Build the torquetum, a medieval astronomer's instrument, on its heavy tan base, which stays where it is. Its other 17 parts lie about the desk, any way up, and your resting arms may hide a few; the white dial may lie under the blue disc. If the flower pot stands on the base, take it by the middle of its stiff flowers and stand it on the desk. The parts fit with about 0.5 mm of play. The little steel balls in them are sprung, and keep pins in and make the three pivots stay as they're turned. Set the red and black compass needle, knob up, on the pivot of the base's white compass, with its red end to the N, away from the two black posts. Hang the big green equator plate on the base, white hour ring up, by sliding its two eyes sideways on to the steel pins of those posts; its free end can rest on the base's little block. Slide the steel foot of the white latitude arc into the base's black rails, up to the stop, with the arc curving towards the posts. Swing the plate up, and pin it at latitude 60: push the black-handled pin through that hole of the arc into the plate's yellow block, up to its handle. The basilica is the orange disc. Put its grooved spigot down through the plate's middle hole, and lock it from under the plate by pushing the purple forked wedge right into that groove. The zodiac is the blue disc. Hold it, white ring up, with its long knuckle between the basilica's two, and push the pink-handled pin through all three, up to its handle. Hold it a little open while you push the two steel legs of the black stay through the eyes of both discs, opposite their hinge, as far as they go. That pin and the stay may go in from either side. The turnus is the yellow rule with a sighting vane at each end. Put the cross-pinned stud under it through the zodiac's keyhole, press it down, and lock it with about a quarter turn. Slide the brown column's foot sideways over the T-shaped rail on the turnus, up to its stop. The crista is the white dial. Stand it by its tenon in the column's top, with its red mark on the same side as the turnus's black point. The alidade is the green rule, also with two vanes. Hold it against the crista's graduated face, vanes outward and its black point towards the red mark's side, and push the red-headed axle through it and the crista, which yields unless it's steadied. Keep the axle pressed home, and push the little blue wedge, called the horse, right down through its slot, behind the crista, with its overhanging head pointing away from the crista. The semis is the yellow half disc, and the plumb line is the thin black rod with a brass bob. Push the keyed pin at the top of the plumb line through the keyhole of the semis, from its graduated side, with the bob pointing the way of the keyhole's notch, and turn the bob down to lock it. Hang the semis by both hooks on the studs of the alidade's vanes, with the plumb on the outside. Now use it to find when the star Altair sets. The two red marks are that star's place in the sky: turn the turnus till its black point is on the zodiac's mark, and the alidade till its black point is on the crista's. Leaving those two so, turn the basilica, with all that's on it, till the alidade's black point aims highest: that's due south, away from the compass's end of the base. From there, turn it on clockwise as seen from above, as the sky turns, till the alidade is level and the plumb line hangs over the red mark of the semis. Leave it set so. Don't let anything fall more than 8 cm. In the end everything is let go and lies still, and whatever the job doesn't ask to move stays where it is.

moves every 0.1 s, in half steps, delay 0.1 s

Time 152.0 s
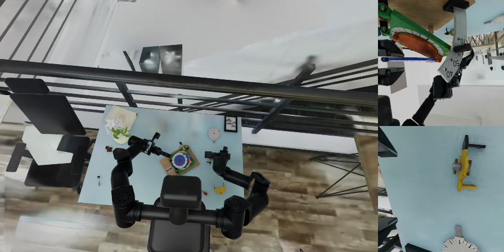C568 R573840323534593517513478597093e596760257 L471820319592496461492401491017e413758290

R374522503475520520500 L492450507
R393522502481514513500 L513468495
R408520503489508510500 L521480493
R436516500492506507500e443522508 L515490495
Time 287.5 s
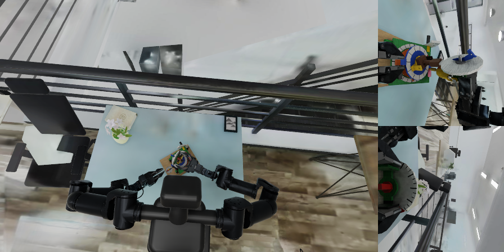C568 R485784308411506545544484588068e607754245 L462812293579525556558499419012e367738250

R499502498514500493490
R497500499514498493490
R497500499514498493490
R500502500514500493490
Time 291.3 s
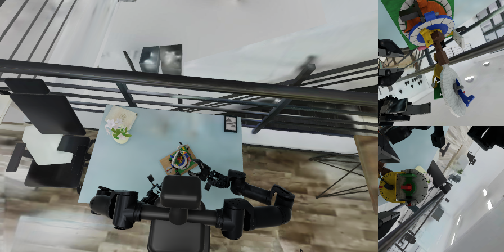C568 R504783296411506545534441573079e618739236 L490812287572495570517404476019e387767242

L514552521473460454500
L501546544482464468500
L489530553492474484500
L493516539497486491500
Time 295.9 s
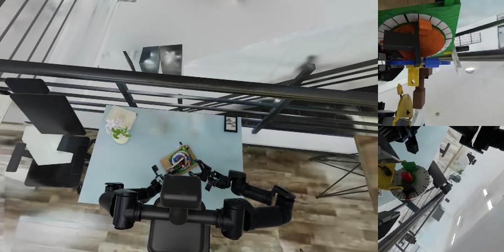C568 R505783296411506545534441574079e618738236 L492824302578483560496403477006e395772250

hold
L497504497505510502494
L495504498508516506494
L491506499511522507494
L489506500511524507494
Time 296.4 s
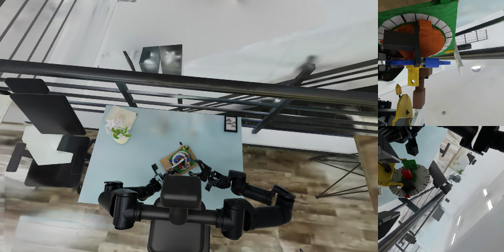C568 R505783296411506545534441574079e618738236 L492825302582482555496403475006e394771252

L489506500512524509494
L489506500512522509494
L490506501513524506494
L490506501513524506494
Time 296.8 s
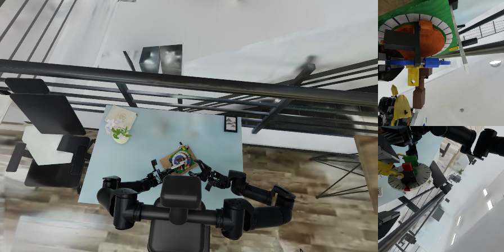C568 R505783296411506545534441574079e618738236 L490826301591483537496406467006e393768258

L491506503512524509494
L490504501512524509494
L489504504512524509494
L489504504511524507494
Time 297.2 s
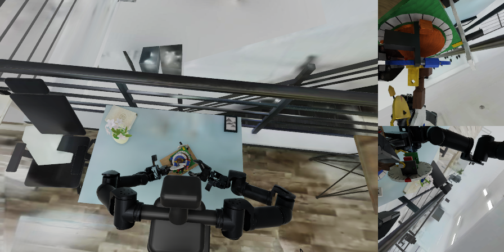C568 R505783296411506545534441574079e618738236 L488827301597485520494409460006e392766264

L489504504513524506494
L491506505513522508494
L491506505512522509494
L491504505511524507494
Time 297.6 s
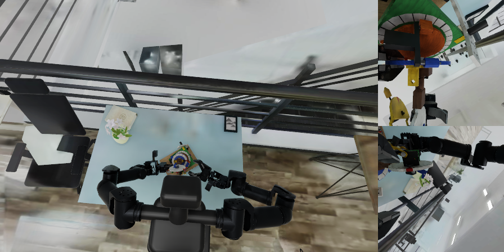C568 R505783296411506545534441574079e618738236 L486827302599489502492412453006e393763269

L492504507511524507494
L492504507512524509494
L492504507512524509494e511494519
L490504508511524507494e513496519
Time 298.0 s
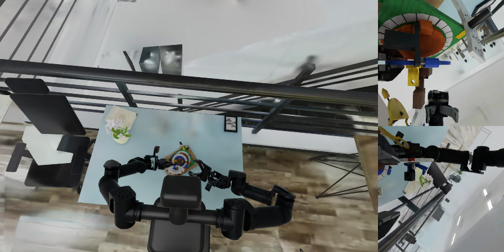C568 R505783296411506545534441574079e618738236 L484828303599495485488416448006e396761275

L493502509511522507494
L493502509513522506494
L493502509511522507494
L494502508512524509494
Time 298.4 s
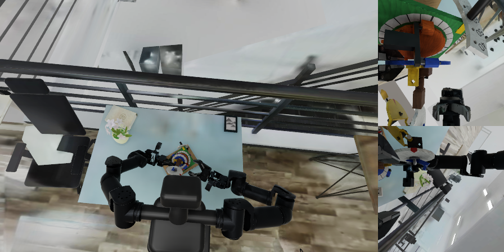C568 R505783296411506545534441574079e618738236 L482829304595501469482420443006e399760279

L495500510512524509494
L495500510511524507494
L495500510511524507494
L495500510512524509494
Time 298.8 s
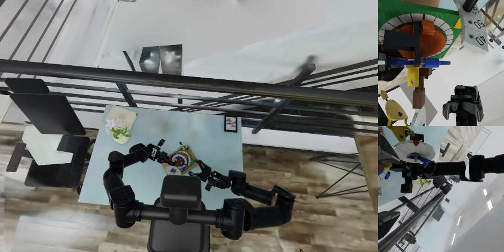C568 R505783296411506545534441574079e618738236 L481829306588509453476423440006e403758285

L495500510513522508494
L495500510513522506494
L496500512511524507494
L498500511511524507494
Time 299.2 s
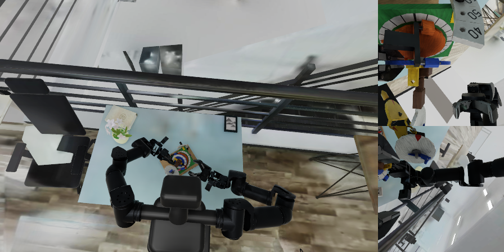C568 R505783296411506545534441574079e618738236 L480829307579518441470427438006e407755290

L498498511512524509494
L498498511512524509494
L498498511512524509494
L498498511511524507494
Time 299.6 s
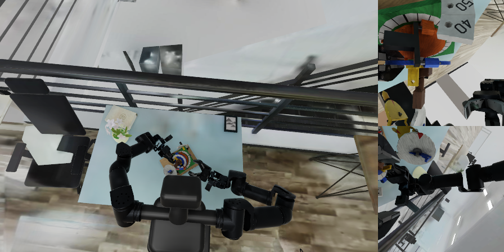C568 R505783296411506545534441574079e618738236 L479829309568526431464430438006e412753294

L498498511513524506494
L500498511513522506494
L499498509511520507494
L499498509508516506494
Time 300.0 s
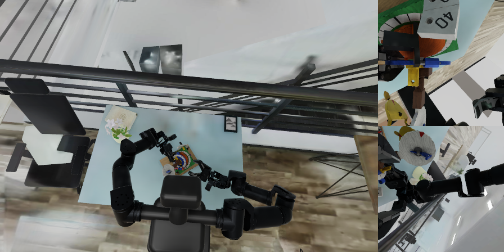C568 R505783296411506545534441574079e618738236 L479828311553536423456434439006e418751298

L499500504503510503494
hold
hold
hold
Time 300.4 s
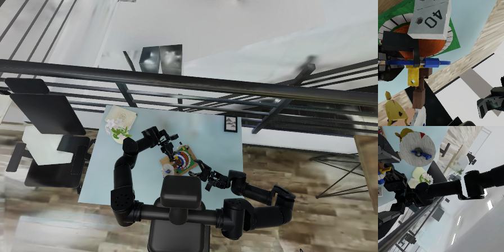C568 R505783296411506545534441574079e618738236 L479828312548539421454435440006e421750299

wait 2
L500500500500496500494
L499500498497494499494
L499500498497494499494
L501500497497494499494
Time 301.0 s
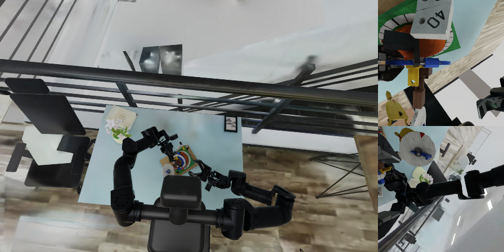C568 R505783296411506545534441574079e618738236 L478828312549539422455435439006e420750299

hold
hold
hold
hold
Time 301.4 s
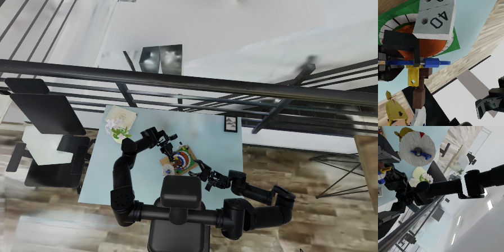C568 R505783296411506545534441574079e618738236 L478828312551538423456434439006e419750299

L502500499499500498514
L500500500499500498514
L500500500500500500512
hold
L503498501
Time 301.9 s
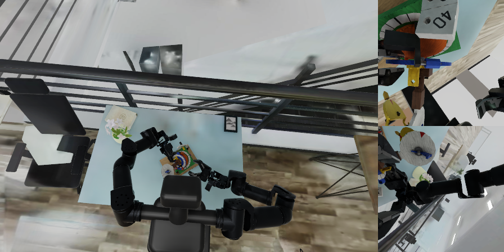C568 R505783296411506545534441574079e618738236 L478829311551537422456434439018e419751298

L501498504
L501498504
L495492515
L486488526
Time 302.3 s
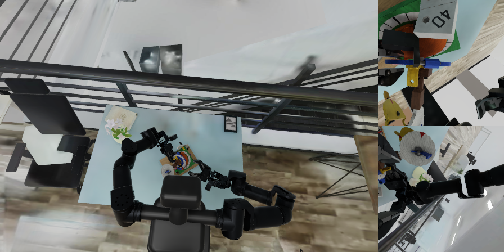C568 R505783296411506545534441574079e618738236 L478828311551537422456434439019e419751299

L482484534
L483482536
L473484531
L462486524502498499500
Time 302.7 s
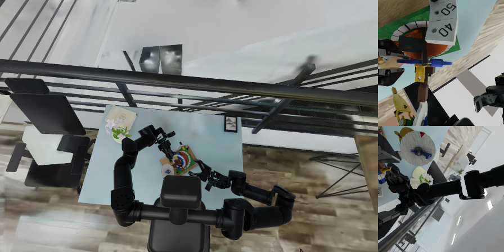C568 R505783296411506545534441574079e618738236 L474826317551537422456434440019e419750299

L425486505503492501500
L393484492503488503500
L375478471501484502500
L379474454500484500500
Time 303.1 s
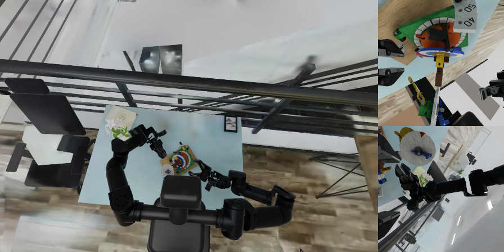C568 R505783296411506545534441574079e618738236 L458823316555539426460434436019e406745296

L392466435497478497500
L405460424494474494500
L427458422492474490500
L448462427494476489500
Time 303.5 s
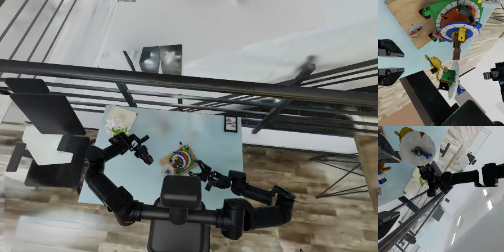C568 R505783296411506545534441574079e618738236 L438816304568535435469433432019e382736283

L473470444495482491500
L484478461495486493500
L495488480499494496500
L497498492
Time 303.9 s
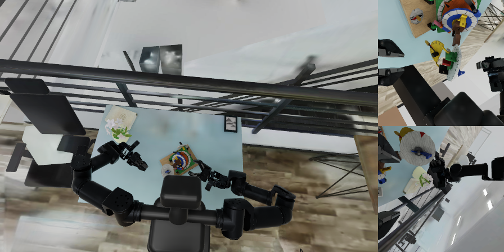C568 R505783296411506545534441574079e618738236 L432811294577529443474433431019e372731272

hold
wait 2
R498514507487502498500 L510508516497496499500
R497528516473502497500 L520514531494492500500
R493538522453504498485 L542526559489484498495
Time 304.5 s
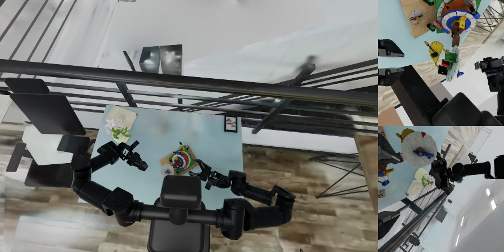C568 R505785297412508546534444576079e618738236 L432811295578528444475432431019e372731272

R492542526435506498485 L559532581487476494495
R491540522428506496470 L578540587484472491490
R490534525426506495479 L583542585480468490492
R488530526424506495474 L592540580476466487493
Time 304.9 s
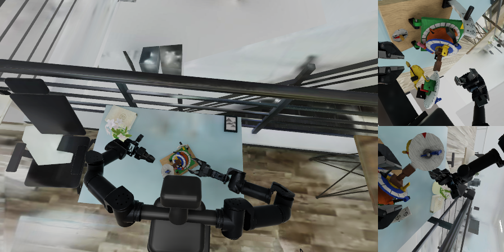C568 R505797301415535539537489592054e617739240 L446818312588519457484425435010e384742281

R489526529425506497484 L593538575477464483500
R491526533428506496478 L585532561477466483500
R492530537430506495486 L576530547478470485500
R490528538439506496491e455538563 L556520531485478488500
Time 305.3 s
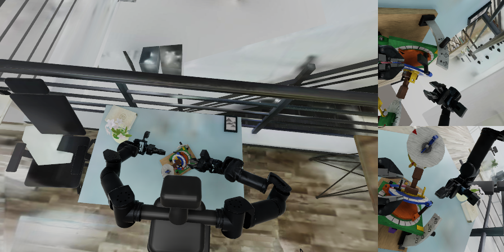C568 R504804303417553520542534584030e614741248 L462824325597504476490418444002e399754286

R490530538450506497500e451538558 L544512516490484491500
R489526529464504500500 L529500504494490496500
R492522524477502500500 L528492494
R495510515489502500500 L523486494
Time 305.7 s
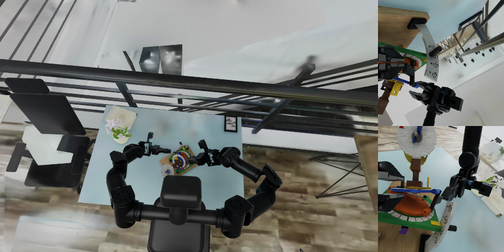C568 R503812309419559500546563562022e605748260 L472826329599497488491414450002e406760285

R496502506 L520486497
L511488500
L503492503e498504494
L498496505e500506494
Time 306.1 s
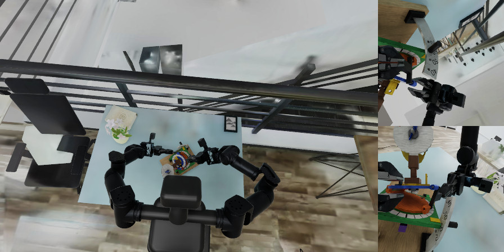C568 R502813310419559499547565560022e603749262 L476825327599497488491414450002e404759285

L499498504
hold
hold
hold
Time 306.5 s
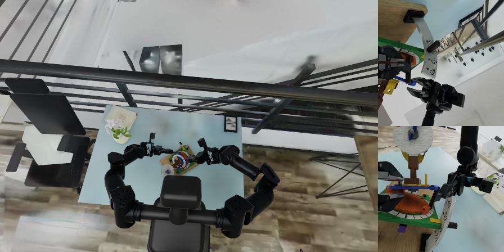C568 R502813310419559499546565560022e603749262 L476824328599496488491414450002e404760284

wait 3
R489508500
R478516499 L502500499499498496500
R469522496
R467524497 L506500498499498496500
R471520497 L506498500499496496500
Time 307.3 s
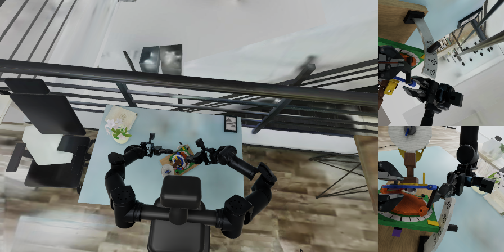C568 R498816310419559499547565560022e601751263 L475825328599495489491414451002e404760284

R478516497 L506500498499496496500
R489508498500500500478 L506500498
R497504499500500500478
R500500500500500500488 L503498501
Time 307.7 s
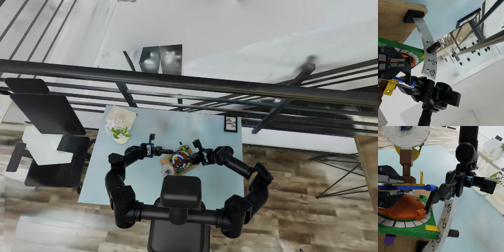C568 R494818310419559499547565560009e598753264 L476825327599494491490413451002e404761283

R500500500500500500494
R500500500500500500494 L503498501
R500500500500500500494 L503498501
L503498501
L503496501
L503496501
hold
L504498501
L506496500
L506496500
L506496498
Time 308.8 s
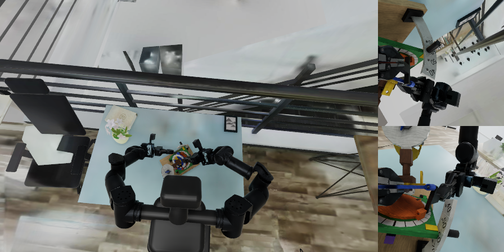C568 R494818310419559499547565560006e598753264 L477825327599493491490413451002e404761283

L504496499
L506496500
L508494499
L509494497
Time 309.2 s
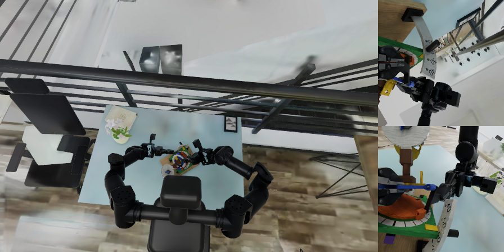C568 R494818310419559499547565560006e598753264 L477824327599494491490413451002e404760283

L506496498
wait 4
L503498501
R500500500499498498494
L502498499
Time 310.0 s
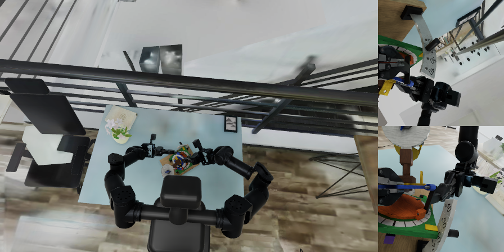C568 R494818310419559499547565560006e598753264 L478824327599494491490413451002e403760283

R503498501497496499494 L504498499
L504498499
R502500499499496498494 L504498499
L502498499
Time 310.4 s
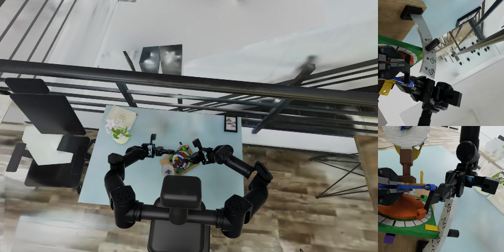C568 R495818310420560496546565561006e597753265 L478824327599494491490413451002e403760283

hold
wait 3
R501500502
R501500502498498501494
R501498502497496499494
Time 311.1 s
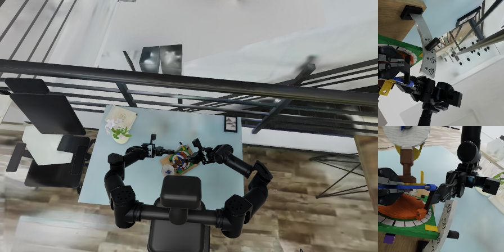C568 R495818310420560495545565561006e597753266 L478824327599494491490413451002e403760283

hold
L500500500
R499498503498498501494 L498500501
hold
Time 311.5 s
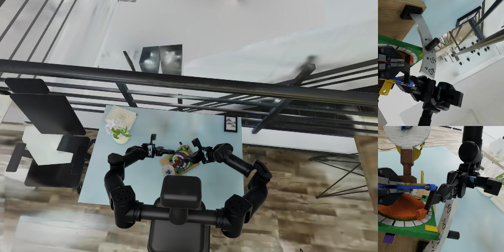C568 R495818310421561493545565561006e596752267 L479824327599494491490413451002e403760283

hold
hold
hold
R498498501500500500514
R498498501500500500514
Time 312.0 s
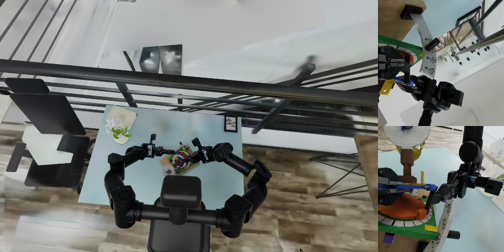C568 R495818310421561492544566561007e596752268 L478824327599493491490413451002e403760283

R500500500500500500512
hold
hold
hold
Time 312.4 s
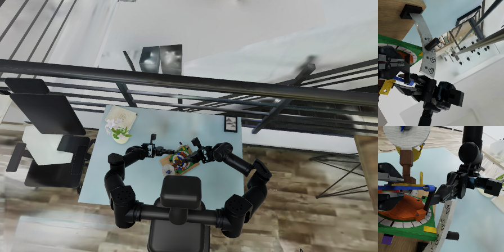C568 R495818310421560492544566561019e596752268 L478824327599493491490413451002e403760283

hold
R511494500 L486502503
R522486503 L472502504
R529478504 L453504504
R530476506 L442506504
R534474505 L424504506499500503526
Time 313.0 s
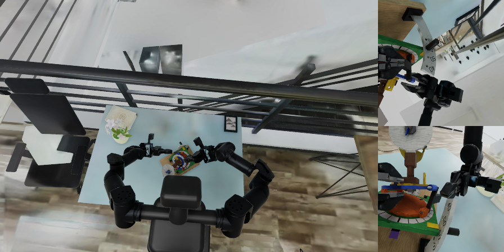C568 R499815310421561492544566561019e599750267 L473823328599492491489414451002e403760283

R538470505 L411498506499500503526
R547464507 L424498506499498503520
R554458508 L446500504499498503507
R545466507 L474502499
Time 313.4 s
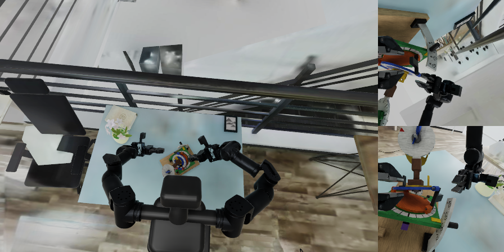C568 R506809311421560491544566561019e603745265 L458822329599492492489413451027e400759282

R532476508 L487504498
R513488502 L495504498
R505494502 L497502497
L499502496
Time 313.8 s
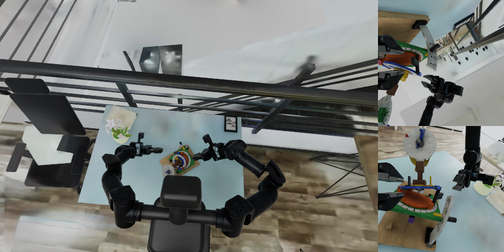C568 R512805312421561492544566561019e607742264 L456823329599493492490413451028e400759282

L499502496
L497504497
L497504497
L497504497
L497504497
L497504497
L499502496
L499502496
L499502496
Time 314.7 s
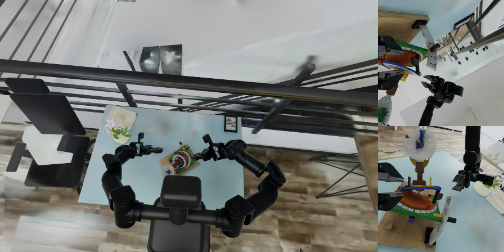C568 R512805312421561492544566561019e607742264 L456822329599492492489413451028e400758282

L497504497
L497504497
L497504497
L497504497
L497504497
L499502496
L499502496
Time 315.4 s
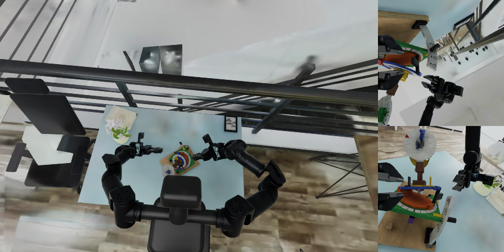C568 R512805312421561492544566561019e607742264 L456822329599493492490413451028e400758282

L499502496
L497504497
L497504497
L497504497
L499502496
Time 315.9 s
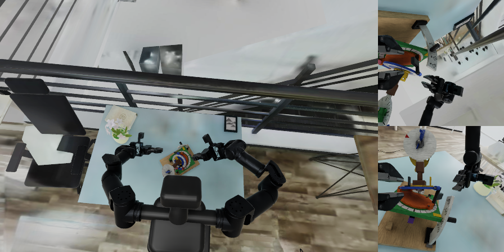C568 R512805312421561492544566561019e607742264 L456823329599493492490413451028e400758282

done
